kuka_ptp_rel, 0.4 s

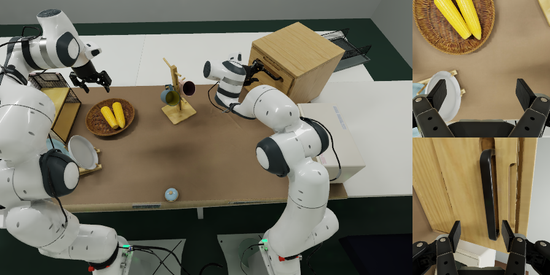R joints 19 25 0 -85 -66 103 20, 731 -356 273, 38 -81 -44, 12 -43 90, 61. L joints -9 4 7 -85 -2 90 3, 577 396 339, 3 -3 -100, -3 -100 3, 87. Camera -142 -43 1034, 55 -2 -83, -4 -100 0

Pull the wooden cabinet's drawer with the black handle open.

R: PTP_REL {A1 3.04, A2 1.92, A3 -2.47, A4 -3.45, A5 -11.45, A6 -1.33, A7 5.19}
R: GRIP(55.5)
